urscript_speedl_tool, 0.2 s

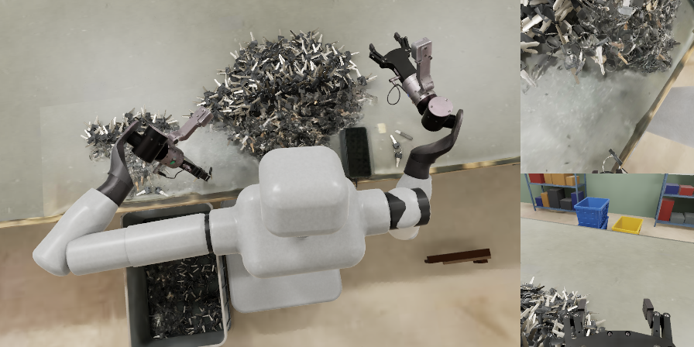R 349 1101 566, -39 24 89, 91 -2 41, 71. L -174 1257 234, 38 92 -9, 71 -36 -61, 22. Camera 1350, 0 98 18, 100 0 0

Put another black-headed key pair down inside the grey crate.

speedl(in_tool([0.000, 0.000, 0.000, 0.00, 0.00, 0.00]), a=5) # right
rq_move(0) # right
speedl(in_tool([-0.067, -0.028, -0.025, 0.04, -0.03, 0.04]), a=5) # left
rq_move(215) # left
